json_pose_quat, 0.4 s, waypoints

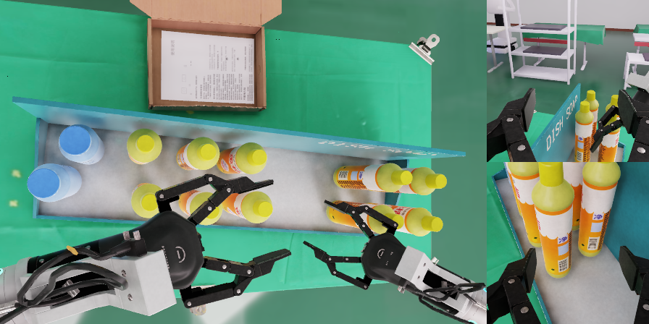R 372 -132 221, 47 76 -45, 86 -51 2, 74. L 412 25 450, 22 -98 0, -98 -22 -1, 75. Camera 464 180 889, 2 -26 -96, -3 -96 26
{"right": {"position": [0.372, -0.132, 0.221], "rotation": [0.252, -0.738, -0.424, -0.461], "gripper": 0.074}, "left": {"position": [0.412, 0.025, 0.450], "rotation": [0.440, 0.551, -0.443, 0.553], "gripper": 0.075}}

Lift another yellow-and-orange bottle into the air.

{"right": {"position": [0.367, -0.087, 0.205], "rotation": [0.278, -0.719, -0.392, -0.503], "gripper": 0.075}, "left": {"position": [0.412, 0.024, 0.450], "rotation": [0.439, 0.552, -0.443, 0.553], "gripper": 0.076}}
